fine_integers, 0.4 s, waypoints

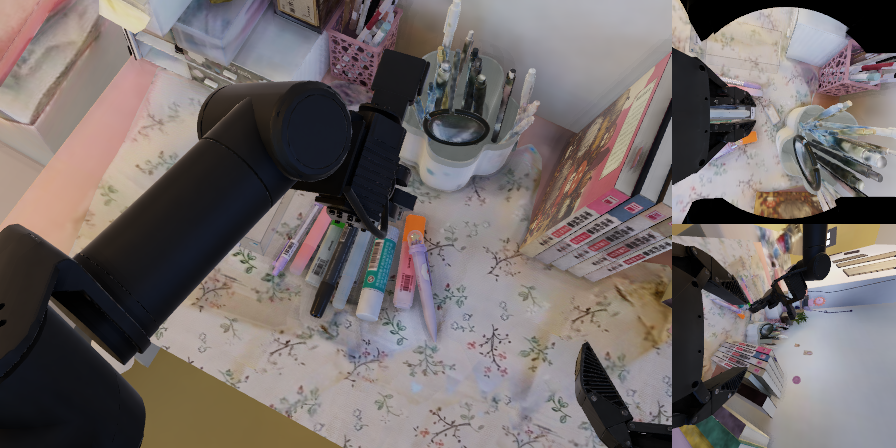R 269 -238 221, 97 10 -24, 11 -99 3, 108. L 494 -70 37, 25 -16 -96, -53 -85 0, 27. Camera 155 55 833, 37 -9 -92, -22 -97 0
26902,-23758,22088,-24312,-1615,-19040,10800,49418,-6955,3739,29066,-8420,4401,2747

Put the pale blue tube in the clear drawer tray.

26902,-23758,22088,-24312,-1615,-19040,10800,45008,-4178,2953,29218,-8345,3879,2694
